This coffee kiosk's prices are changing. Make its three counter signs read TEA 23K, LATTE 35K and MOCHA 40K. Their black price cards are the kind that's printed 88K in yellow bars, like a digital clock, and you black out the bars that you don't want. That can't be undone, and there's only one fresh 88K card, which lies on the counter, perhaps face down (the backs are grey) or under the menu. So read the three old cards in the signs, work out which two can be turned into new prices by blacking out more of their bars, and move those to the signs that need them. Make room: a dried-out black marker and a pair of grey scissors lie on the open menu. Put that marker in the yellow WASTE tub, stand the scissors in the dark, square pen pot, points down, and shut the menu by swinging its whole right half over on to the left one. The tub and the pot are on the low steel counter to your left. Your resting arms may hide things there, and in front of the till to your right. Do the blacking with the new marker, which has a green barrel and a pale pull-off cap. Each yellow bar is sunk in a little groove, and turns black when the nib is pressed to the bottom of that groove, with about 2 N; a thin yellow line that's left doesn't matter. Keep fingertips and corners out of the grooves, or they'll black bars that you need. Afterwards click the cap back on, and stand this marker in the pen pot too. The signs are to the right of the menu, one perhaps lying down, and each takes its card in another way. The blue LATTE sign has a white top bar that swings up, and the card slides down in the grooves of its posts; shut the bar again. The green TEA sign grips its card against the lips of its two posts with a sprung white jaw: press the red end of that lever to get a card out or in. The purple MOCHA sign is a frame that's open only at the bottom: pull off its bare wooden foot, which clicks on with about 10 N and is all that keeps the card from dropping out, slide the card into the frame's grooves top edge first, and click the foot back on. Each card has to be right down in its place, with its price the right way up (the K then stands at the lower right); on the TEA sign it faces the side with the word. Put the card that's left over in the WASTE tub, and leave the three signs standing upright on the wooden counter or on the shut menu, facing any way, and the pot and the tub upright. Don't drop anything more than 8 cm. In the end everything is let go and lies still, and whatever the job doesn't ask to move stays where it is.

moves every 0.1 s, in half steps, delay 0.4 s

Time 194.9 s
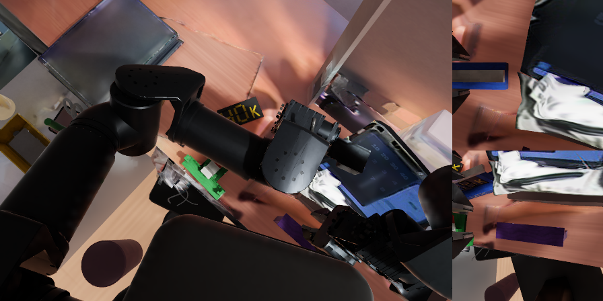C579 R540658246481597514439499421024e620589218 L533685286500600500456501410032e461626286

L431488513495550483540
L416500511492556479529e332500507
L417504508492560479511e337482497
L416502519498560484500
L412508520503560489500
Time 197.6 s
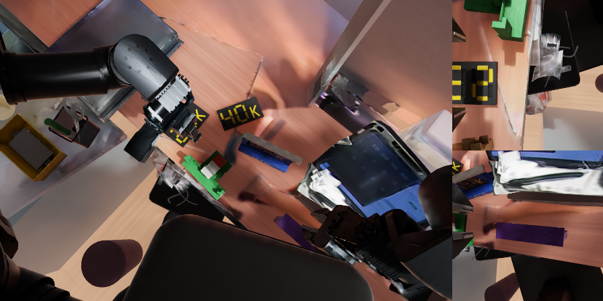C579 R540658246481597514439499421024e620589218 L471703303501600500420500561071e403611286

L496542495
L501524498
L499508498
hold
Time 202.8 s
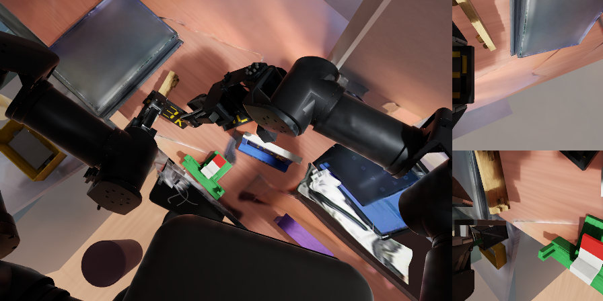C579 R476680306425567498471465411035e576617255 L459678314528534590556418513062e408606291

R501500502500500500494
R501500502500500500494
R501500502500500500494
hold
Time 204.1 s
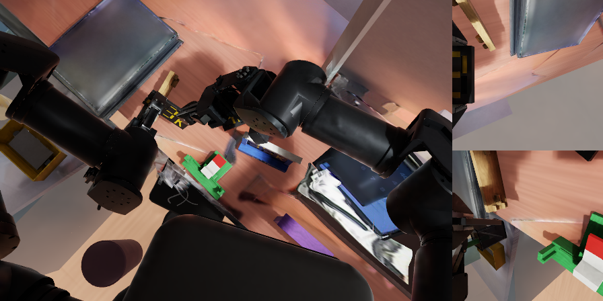C579 R473683306425567498471465411007e572619256 L459678314528534590556418513068e408606291

hold
L493494481
L484486465495504495500
L486490471495504497500
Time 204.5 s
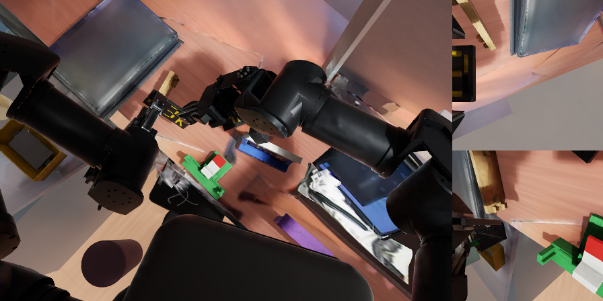C579 R473683306425567498471465411007e572619256 L459678314528534590557419513077e408606291

L495496489
hold
hold
hold
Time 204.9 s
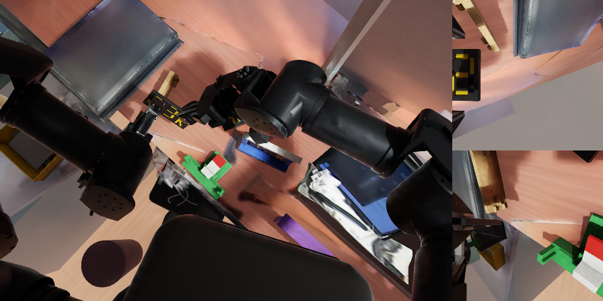C579 R473683306425567498471465411007e572619256 L457676310530535589555418514077e406605290

R507500481499504490494 L505488486492494494460
R517500464501510481494 L509478473484490488460
R520496453502512479494 L522464459469484479460
R525498447502514479494 L531458446454478477460
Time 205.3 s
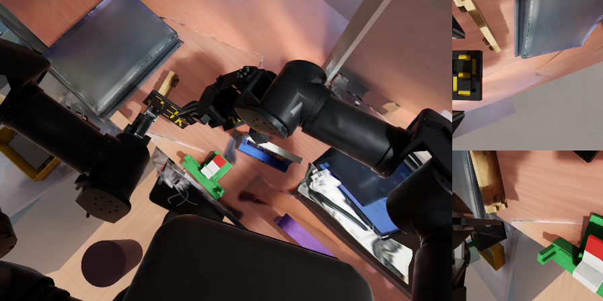C579 R473683306425567498471465411007e573619255 L457676309531535588555418514077e404605290

R523500442500512479494 L543458453448480485463e523430529
R523500442500512477494 L551468465445484495475e540414539
R524500444500514477494 L546476487459494503493
R523498442500514477494 L538482502474498503500
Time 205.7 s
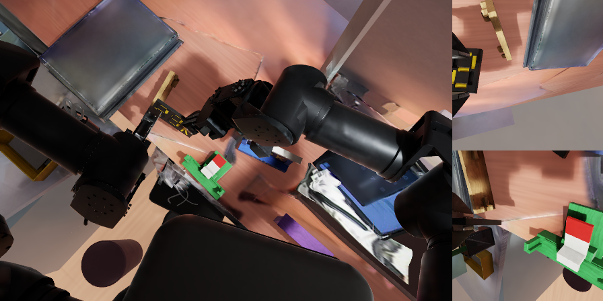C579 R477683300436576505459471413007e575619254 L459673302526550583546418535031e403602289

R525502439499514475494 L529494498475498507500
R523502440499514475494 L529496498473498507500e528446513
R518502443500514479494 L530500502473500507500e530442512
R517504448500512479494e504500499 L525498508476502511500
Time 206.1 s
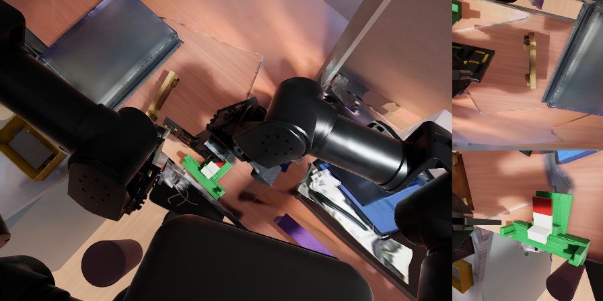C579 R483683288451587512446481418007e577623251 L466669294518576562540437566000e407589294

R519508449499510480494e504496501 L524502506474500511500
R525506454500510479494 L526504505474500511500
R514518469501508487494 L526506503474500511500e533456505
R506530484500502494494 L526508503474500509500e537450506
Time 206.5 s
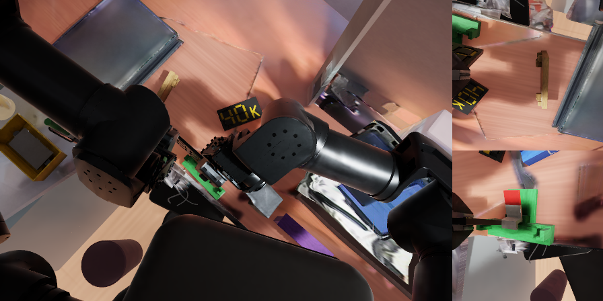C579 R487683277469593517434491425007e576627249 L471670292512589543544456579000e412581296

R504524493 L521506509474500511500
R501510496 L518508505475500513500
L529520500461496515500
L538530494447492519500
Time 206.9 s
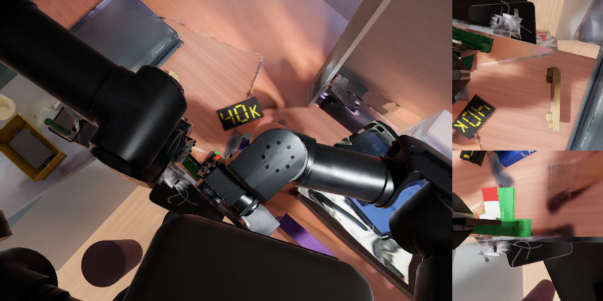C579 R491685270481596519429500429007e577627248 L476672291504597523547478586000e418575298

L538540496445482519500
L537550490447476517500
L531564483452466513500
L525572479455456510500
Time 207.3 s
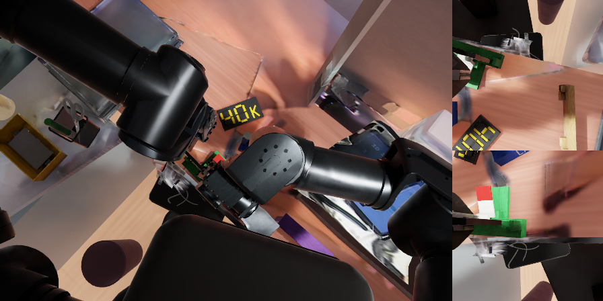C579 R491687270482596519429500429007e576628248 L481675290493600495547507588000e426572299

L520572474459454509500
L516568477467456507500
L514548482476468504500
L509532487484480502500
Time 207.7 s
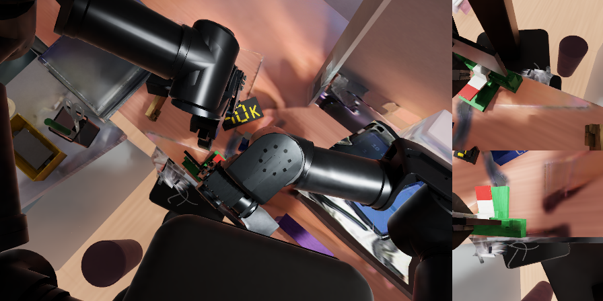C579 R491687269482596519429500429007e576628248 L488685287488589457526545586000e437580302

L509514493494490500500
L503506497
hold
hold
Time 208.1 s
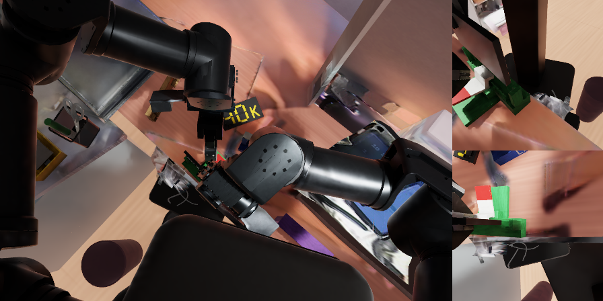C579 R491687269482596519429500429007e576628248 L490696283498578437502563578000e440594301

hold
R502510499 L505514505500502500500
R503520497 L509528510
R505516496 L512534507
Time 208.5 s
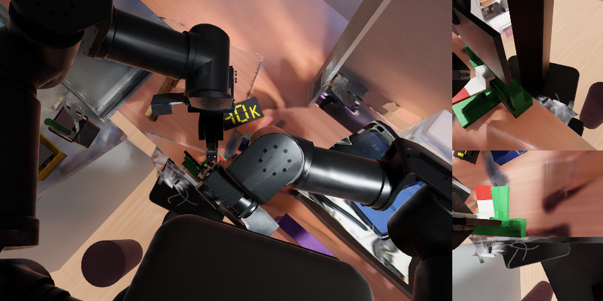C579 R491687269482596519429500429007e576628248 L491697282500577436500564577000e440596301

R503506497 L512534505499502502500
L518528503
L521526502
L521522500
L519522501
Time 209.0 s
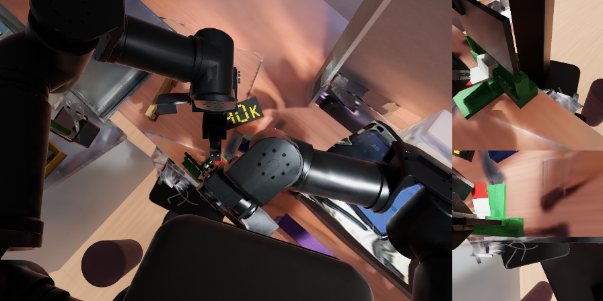C579 R491690269481596519429500429007e576629247 L493702284500577436501564577000e444599300

L511514501
L504506499e497512497
Le494508500
hold
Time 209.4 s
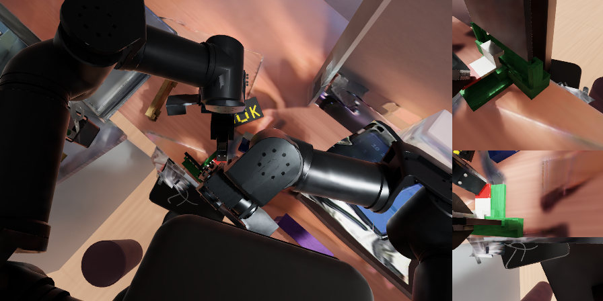C579 R491690269481596519429500429007e576629247 L497706284499576435501565576000e449603299

hold
hold
hold
hold
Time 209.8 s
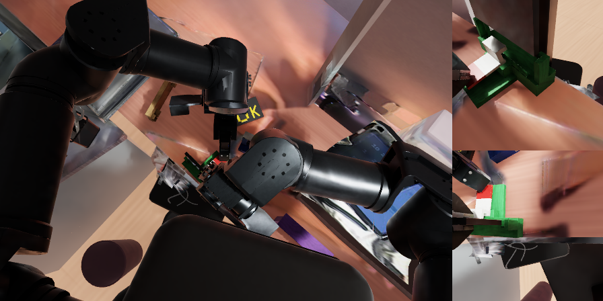C579 R491690269481596519429500429007e576629247 L498707285499576436501564576000e450605298

R501498502503502503494
R499498504505504505494
hold
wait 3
R500500500500498500494
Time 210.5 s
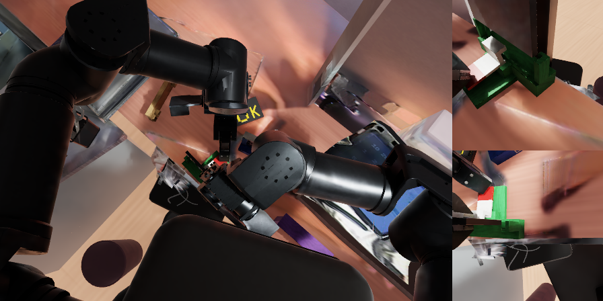C579 R492690269480596521428500430007e577630246 L498707284499576435501565576000e450605298

R501502498496496499494
hold
hold
hold
hold
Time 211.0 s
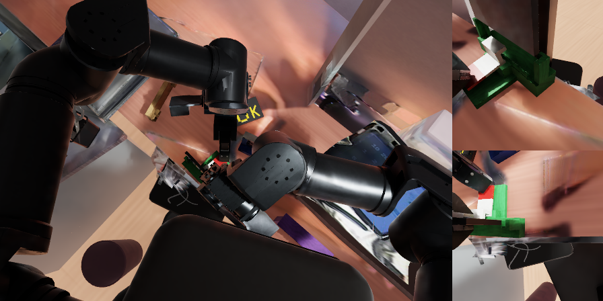C579 R491690269480596520429500430007e577630246 L498707284499576435501565576000e450605298

R498498501504502501494
R497496503507504502494
hold
hold
hold
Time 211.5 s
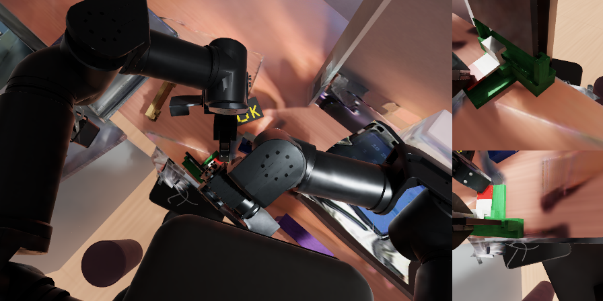C579 R492690270480596520429500430007e577630246 L498707284499576435501565576000e450605298

hold
hold
hold
R502504499498498499494
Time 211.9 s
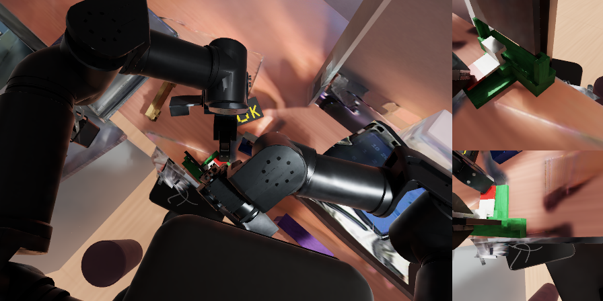C579 R491689270479595522428501430007e578630245 L498707284499576435501565576000e450605298

R503506497493496496494
R501506498495496497494
R498506501
R499510498
R499512496
R501508498
R501506498
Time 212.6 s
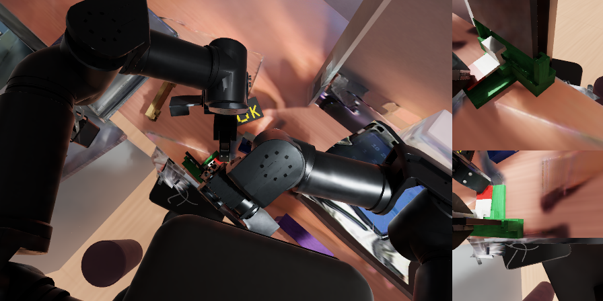C579 R492690270480596520429500430007e577630246 L498707284499576435501565576000e450605298

R501504496
R501504496
R501504496
R501504498
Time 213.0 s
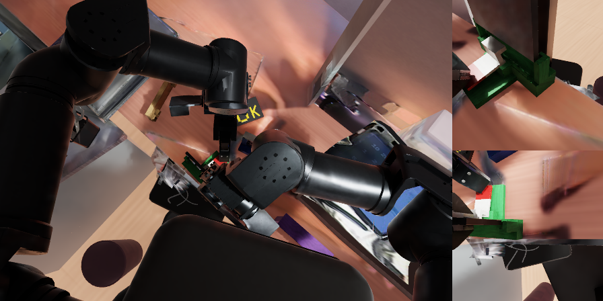C579 R492691270480596520429500429007e577630246 L498707284499576435501565576000e450605298

R501504498
R499504498
R499504498
R501504498
R501504498
R499504498
R499504498
R501494498
R501484498
R500484500
R499492502
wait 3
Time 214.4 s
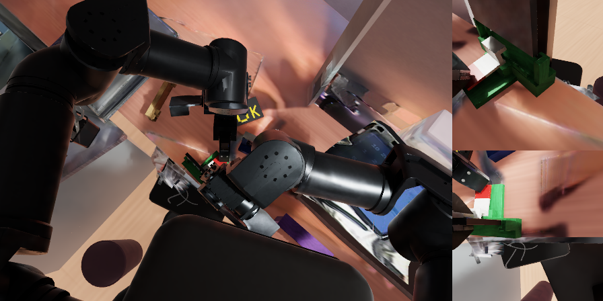C579 R492690269481596519429500429007e577630246 L498707284499576435501565576000e450605298

hold
R497498503502502501494
R495498505502506501494
hold
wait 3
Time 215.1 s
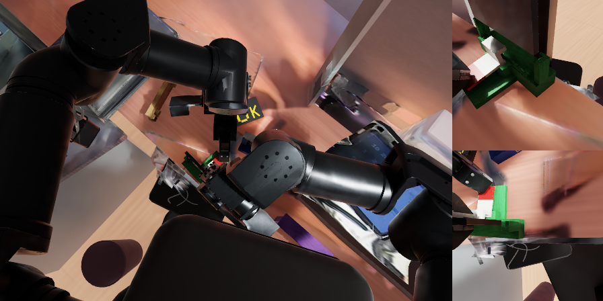C579 R491689270480596520429500430007e577629246 L498707284499576435501565576000e450605298

R501502498498498499494
R503502495495498497494
hold
hold
hold
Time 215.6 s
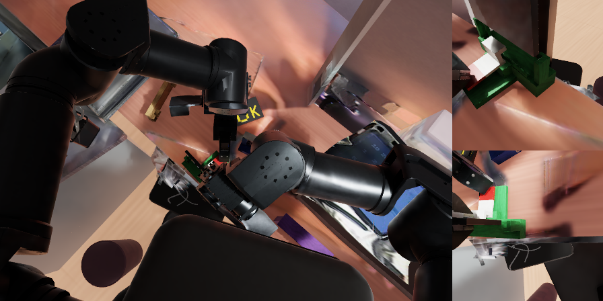C579 R491689270481596520428500431007e577630246 L498707284499576435501565576000e450605298

hold
R501502502502500499494
R499502502504500501494
R498504501
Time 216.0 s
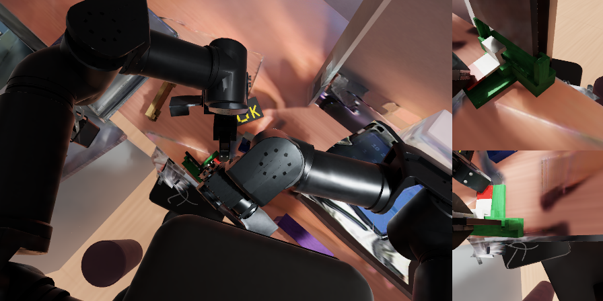C579 R491689269481596519428499431007e577629246 L498707284499576435501565576000e450605298

R499508498
R502510499
R502512499
R501508498
R501504498
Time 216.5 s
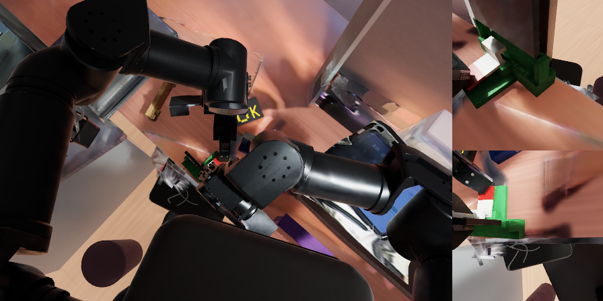C579 R491690270481596521428501430007e577630246 L498707284499576435501565576000e450605298

R501504498
R501504498
hold
hold
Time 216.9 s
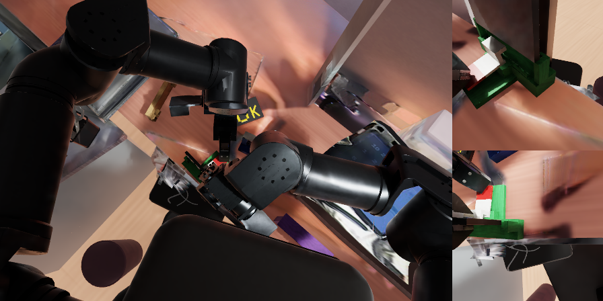C579 R491691270481596521428501430007e577630246 L498707284499576435501565576000e450605298

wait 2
R502492499
R502482499
R501484502
R500490506
R499494504
R499496504
R499498504
hold
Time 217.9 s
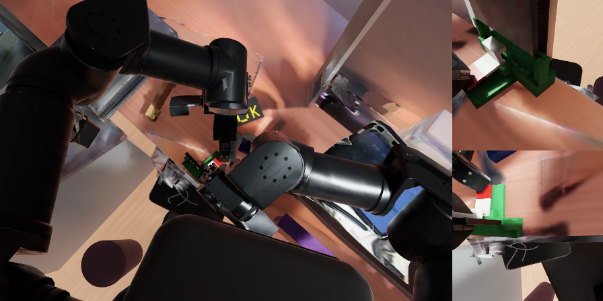C579 R491690269481596520428500430007e577630246 L498707284499576435501565576000e450605298

hold
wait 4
R499500496498500499494
R498502494493498498494
R499502496
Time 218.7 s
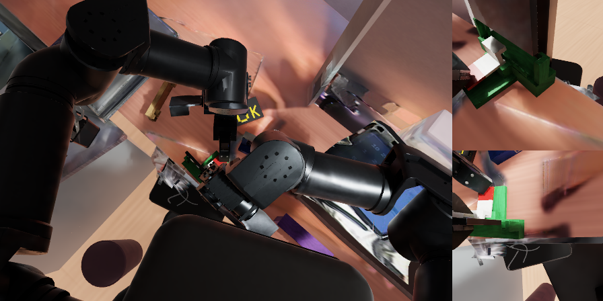C579 R491689269481596520428501430007e577630246 L498707284499576435501565576000e450605298

hold
hold
R501502496
hold
hold
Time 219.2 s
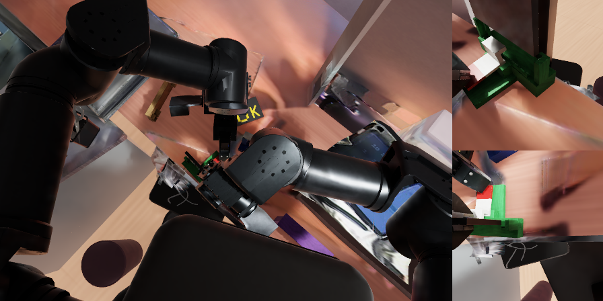C579 R491689269482597518428499430007e576629247 L498707284499576435501565576000e450605298

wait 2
R500502500
R501502502502502499494
R501506502
R501508502
R501510502
R502510501
R502508499
R501504502
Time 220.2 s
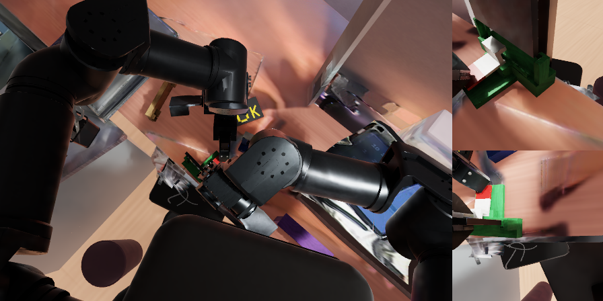C579 R491690269482597518428500430007e576629247 L498707284499576435501565576000e450605298

hold
hold
hold
hold
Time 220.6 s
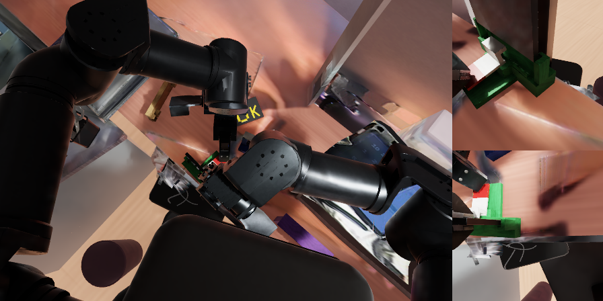C579 R491692269482597518428500430007e576630246 L498707284499576435501565576000e450605298

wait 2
R500510500
R499522498
R499526496
R501524496
R499520496
R499520496
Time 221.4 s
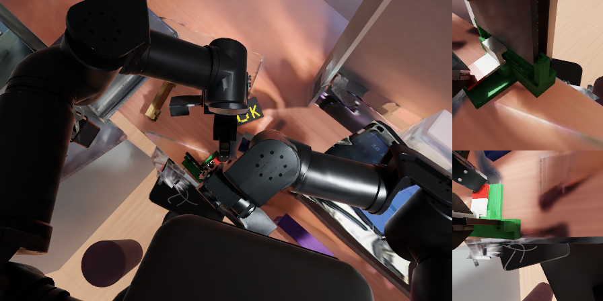C579 R491693269482597519428500430007e576630246 L498707284499576435501565576000e450605298

R499512496 L489492499e480500501
R501506498 L481482497e468494505
L473472493
L475462490
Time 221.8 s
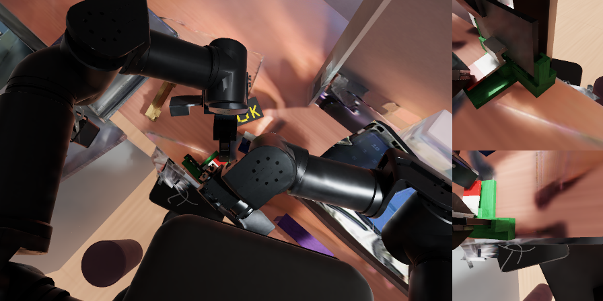C579 R491697269482597519428500430007e575632245 L498707284499576435501565576000e450605299

L484458494
L490460494
L497476497
L500490500
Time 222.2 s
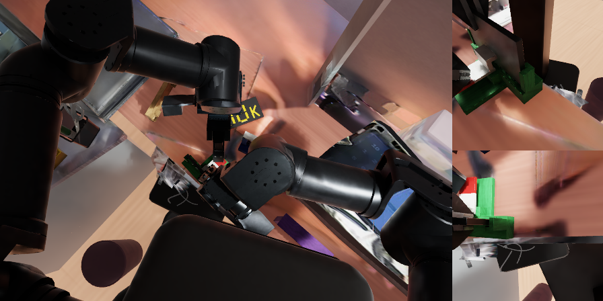C579 R491698269482597519428500430007e575632244 L493704283498576436501564576000e445603299

hold
hold
hold
hold
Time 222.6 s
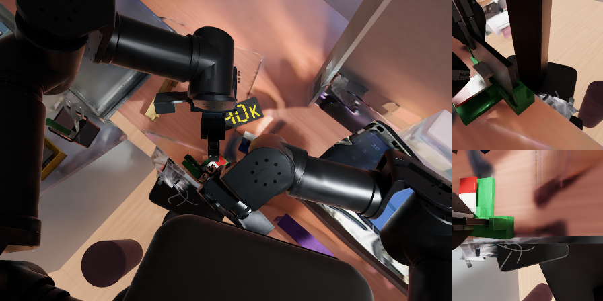C579 R491698269482597519428500430007e575633244 L491698283498577436501564577000e440599300

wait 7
R502502499500500500518
R502502499500500500518
R502502499498500501515
hold
hold
hold
hold
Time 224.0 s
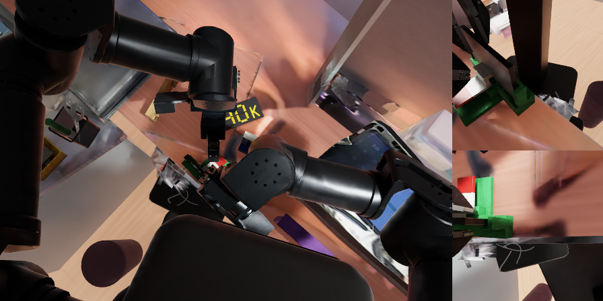C579 R491698269482597518428500430022e575633244 L491698283499576435501565576000e440599300

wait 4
R501478498 L503486512
R505456495 L505470526
R527430493504486499530 L524464566512496499540
R549414489508474498530 L543466594522490498540
R579406484509466495521 L560478610534482497540
R595408476509460493506 L563492613541476497540
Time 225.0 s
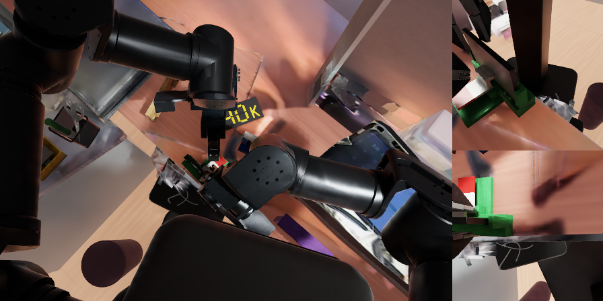C579 R491696268482597517428499430024e577631245 L492696283499576435501565576000e441598301

R600416464500476492500 L552506583539476498533
R594420451491492490500 L538520556534478497521
R588438444488506487500 L531534537532478497508
R582452444486516487500 L527538536537476498500
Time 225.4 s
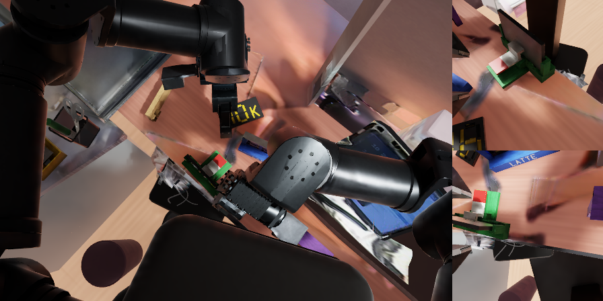C579 R503679263480597515444502417053e586622246 L500691302505586450494550586045e444594301

R589500440491520490500 L530540535539474498500
R598542442498522494500 L531542537538474496500
R582578444501520502500 L525534524526482497500
R563594458506516507500 L514524513516488498500
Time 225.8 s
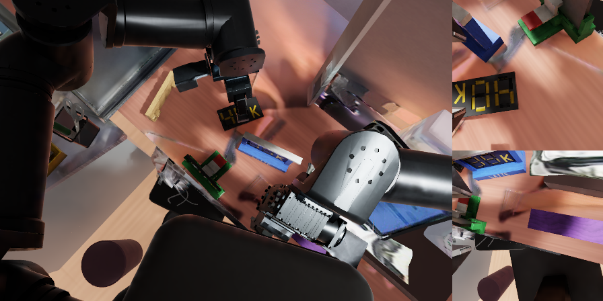C579 R520665251486599506447498415054e600608242 L508695315513597478479524595071e446597301

R540574466504510505500 L508512506508494498500
R524548468499506502500 L501506498
R508522485
R502508491
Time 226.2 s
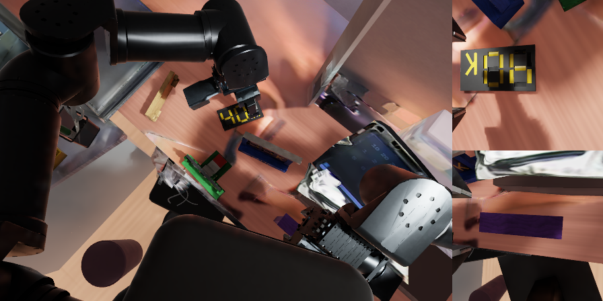C579 R538674243489599510437501423054e613609223 L513702322516599504465502594071e444605299

hold
hold
hold
R496516499 L498514492
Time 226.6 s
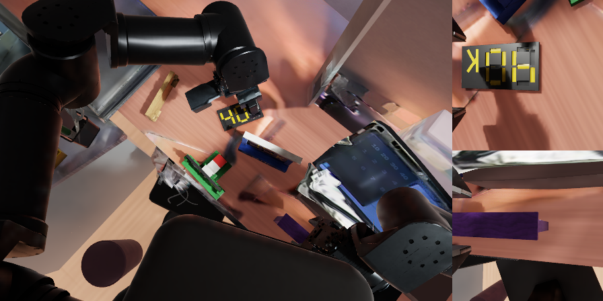C579 R542682239487599512434500425054e616613211 L514702323516599506463500593071e444606299

R494530502 L494528487
R491542498 L491542484
R489546499 L492546486
R489544497 L498546492
R491540498 L501542498
R493524498499502502460 L500526500
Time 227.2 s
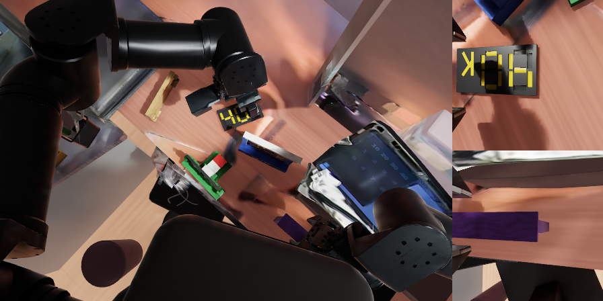C579 R542686240488598512434501425054e616615211 L514706321517598506463501593071e444608298

R495508497499502502460 L498510501
R498502499500500500460e502494506
R500500500500500500467
R500500500500500500467
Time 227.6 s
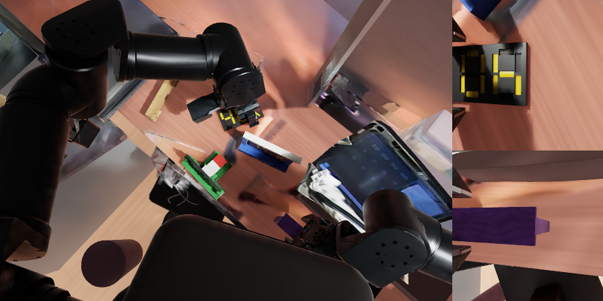C579 R541694240487598512434501425049e614619210 L514714320517598506464501593071e445612297

R500500500500500500467
hold
hold
hold
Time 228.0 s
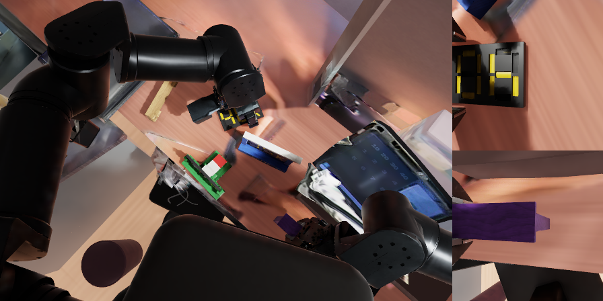C579 R540694240487598512434500425034e614618210 L514714320516598506463501593071e446612296

hold
L500500500500500500460
L500500500500500500460
L500500500500500500460
L500500500500500500460
L500500500500500500460
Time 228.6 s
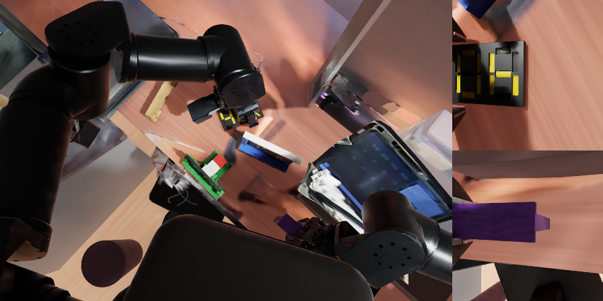C579 R540695240487598512434500425034e614618210 L514714320516598506463500593066e446612296

hold
hold
hold
hold
